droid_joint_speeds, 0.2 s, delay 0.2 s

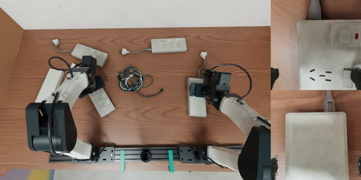R joints -7 86 37 -10 -4 -1, 326 -286 59, 52 -1 -85, -8 -100 -4, 92. L joints -2 103 63 -45 -14 -31, 327 290 59, 10 25 -96, 52 -84 -16, 92. Camera 75 31 788, 32 3 -95, 0 -100 -3

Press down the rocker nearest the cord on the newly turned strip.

[0.00, 0.00, 0.00, 0.00, 0.00, 0.00, 0.00, 0.04, 0.10, 0.01, 0.00, 0.01, 0.02, 0.00]
